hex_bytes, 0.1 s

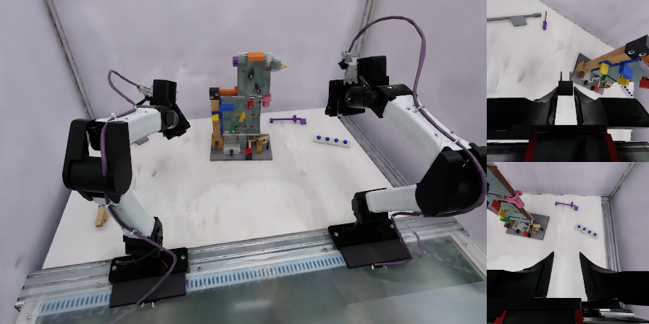R 290 457 823, -20 44 88, 98 0 22, 54. L -212 535 825, -9 54 84, 85 -40 35, 32. Camera 727, 0 63 77, 100 0 0

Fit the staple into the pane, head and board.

8008008008008008006637FD8B58137857E3818FFF
